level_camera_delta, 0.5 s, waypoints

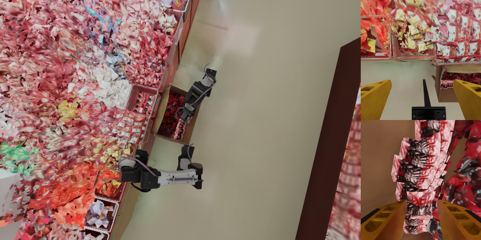R 67 1342 167, -1 100 -1, -97 -1 25, 46. L -243 876 -164, -46 87 15, 29 -1 96, 94. Camera 1182, 0 100 7, 100 0 0

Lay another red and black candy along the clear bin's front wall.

R502508505503499498501 L500500500500500500500
